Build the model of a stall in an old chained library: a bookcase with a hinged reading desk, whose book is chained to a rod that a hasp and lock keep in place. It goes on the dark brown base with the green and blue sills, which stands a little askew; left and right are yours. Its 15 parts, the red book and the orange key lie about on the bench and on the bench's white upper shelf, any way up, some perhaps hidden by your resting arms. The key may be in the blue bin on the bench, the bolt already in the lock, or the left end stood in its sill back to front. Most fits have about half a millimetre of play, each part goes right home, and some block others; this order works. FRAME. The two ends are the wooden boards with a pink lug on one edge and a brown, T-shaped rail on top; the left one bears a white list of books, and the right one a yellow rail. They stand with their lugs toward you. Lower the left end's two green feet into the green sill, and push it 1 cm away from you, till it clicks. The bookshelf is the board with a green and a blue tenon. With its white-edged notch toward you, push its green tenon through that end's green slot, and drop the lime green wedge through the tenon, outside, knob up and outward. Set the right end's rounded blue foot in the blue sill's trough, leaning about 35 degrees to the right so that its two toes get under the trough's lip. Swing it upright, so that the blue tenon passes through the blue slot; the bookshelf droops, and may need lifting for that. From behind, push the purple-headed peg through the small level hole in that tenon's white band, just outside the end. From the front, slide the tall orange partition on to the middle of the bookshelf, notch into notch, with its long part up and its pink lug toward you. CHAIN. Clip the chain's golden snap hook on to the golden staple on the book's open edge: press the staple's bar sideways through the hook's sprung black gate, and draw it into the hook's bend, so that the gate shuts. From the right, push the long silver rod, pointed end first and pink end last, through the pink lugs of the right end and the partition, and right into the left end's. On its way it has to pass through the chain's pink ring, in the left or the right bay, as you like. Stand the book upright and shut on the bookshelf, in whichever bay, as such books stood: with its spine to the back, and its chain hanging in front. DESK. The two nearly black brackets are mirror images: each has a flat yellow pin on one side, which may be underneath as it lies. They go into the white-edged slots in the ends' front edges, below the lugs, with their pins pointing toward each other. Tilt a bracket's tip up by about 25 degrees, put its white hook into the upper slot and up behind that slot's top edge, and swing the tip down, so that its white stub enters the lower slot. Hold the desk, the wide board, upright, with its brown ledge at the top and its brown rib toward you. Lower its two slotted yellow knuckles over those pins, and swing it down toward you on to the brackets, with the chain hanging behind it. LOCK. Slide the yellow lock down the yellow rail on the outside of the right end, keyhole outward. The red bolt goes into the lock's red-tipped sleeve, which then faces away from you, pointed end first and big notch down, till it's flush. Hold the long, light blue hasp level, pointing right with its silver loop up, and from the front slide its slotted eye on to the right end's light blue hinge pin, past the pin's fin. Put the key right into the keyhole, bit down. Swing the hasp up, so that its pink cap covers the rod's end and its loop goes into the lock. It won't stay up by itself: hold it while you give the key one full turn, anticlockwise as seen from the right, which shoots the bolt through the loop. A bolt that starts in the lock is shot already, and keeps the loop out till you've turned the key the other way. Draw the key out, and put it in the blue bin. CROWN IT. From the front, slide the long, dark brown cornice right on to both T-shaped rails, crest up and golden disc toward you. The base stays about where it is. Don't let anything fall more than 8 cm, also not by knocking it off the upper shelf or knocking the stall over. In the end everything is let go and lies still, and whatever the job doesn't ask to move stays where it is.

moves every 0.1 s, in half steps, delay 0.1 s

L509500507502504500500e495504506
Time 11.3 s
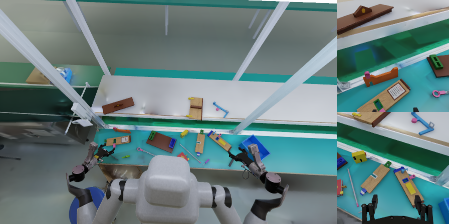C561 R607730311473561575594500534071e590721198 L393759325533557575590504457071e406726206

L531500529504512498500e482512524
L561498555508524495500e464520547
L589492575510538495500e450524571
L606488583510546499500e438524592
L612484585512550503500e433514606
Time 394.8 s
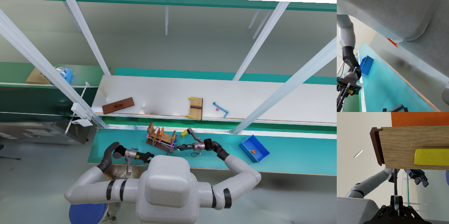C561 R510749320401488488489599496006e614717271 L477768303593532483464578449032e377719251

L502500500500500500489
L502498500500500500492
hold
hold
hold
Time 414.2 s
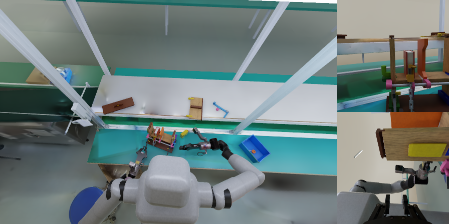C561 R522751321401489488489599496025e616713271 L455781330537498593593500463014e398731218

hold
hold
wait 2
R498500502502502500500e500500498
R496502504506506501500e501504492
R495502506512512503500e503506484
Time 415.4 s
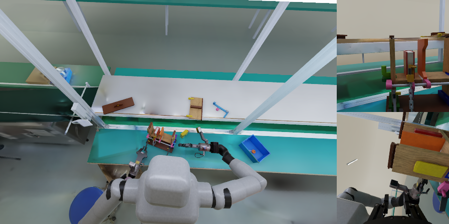C561 R520750327401487509489597522029e618715263 L455781330537498593593500463014e398731218

R522488544528544498500e508500451
R532482549526548496500e508496451
R542478549522550496500e508492451
R552474548522550494500e508488455
R558474543520548494500e506486459
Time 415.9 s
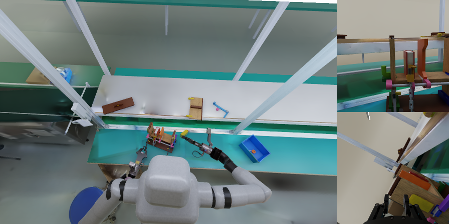C561 R529745341413483547508588546029e620714251 L455781330537498593593500463014e398731218

R562470539516546495500e507486463
R561472533512542495500e505484467
R556472523510536497500e506484475
R548478516508528497500e504486482
R535484511506520497500e503490486
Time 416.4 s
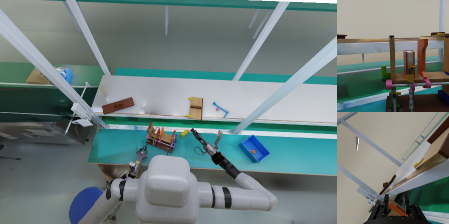C561 R544736351436478574531580551029e621710244 L455781330537498593593500463014e398731218

R521492506502514500500e501494492
R508498501e500498496
hold
hold
hold
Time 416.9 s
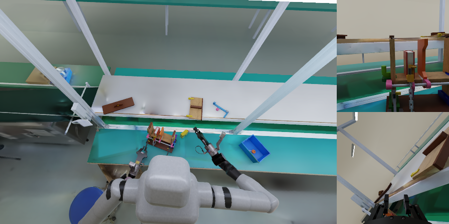C561 R548734352442477578535579550029e621710242 L455781330537498593593500463014e398731218

hold
R500504502e498504500
R499506510500508500500e494516499
R498510520500516500500e486532497
R494512527500522502500e478548496
R495510535498528504500e470560497
R495508537497532510500e460570497
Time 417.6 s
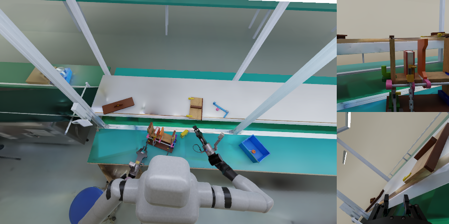C561 R548737357453478586542580543029e618717241 L455781330537498593593500463014e398731218

R497502538497536514500e452576500
R499500536496540518500e442578503
R503494532494540523500e434578506
R502494524492540527500e428574508
R503494516491540533500e425568513
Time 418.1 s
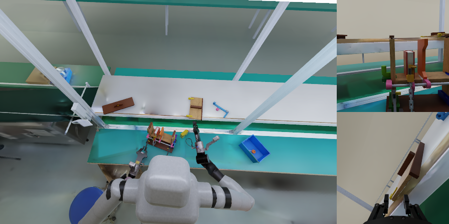C561 R550739366490480597543587522029e604735242 L455781330537498593593500463014e398731218

R499494508491536537500e421560515
R496494502491532537500e423552515
R492498499491528537500e427544516
R488500495491522535500e433534516
R485500493492516529500e445526513
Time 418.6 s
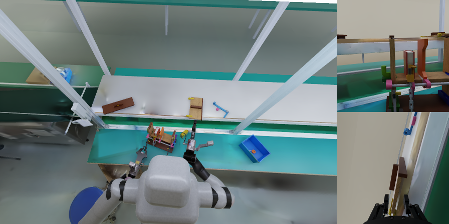C561 R552739367526492596518598503029e586749245 L455781330537498593593500463014e398731218

R488498495496512522500e459518510
R490498497499506514500e475510508
R492498499e490504505
R496500500
hold
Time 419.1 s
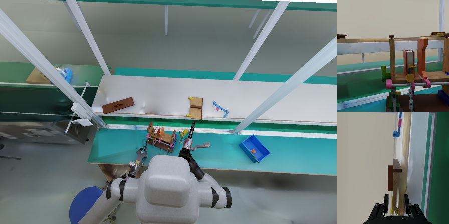C561 R550740366534499594504600499029e578752246 L455781330537498593593500463014e398731218

hold
hold
R501498506
R503498512
R505498516e467510487
R507498515e456514478
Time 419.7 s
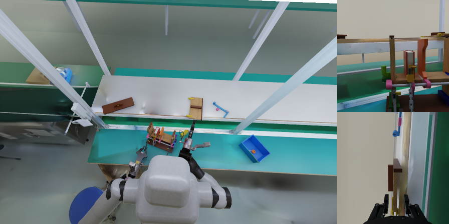C561 R550739368533499594504600500029e578753247 L455781330537498593593500463014e398731218

R511506509
R509504507
R505500508e473506488
R505498508e465508487
R506506505
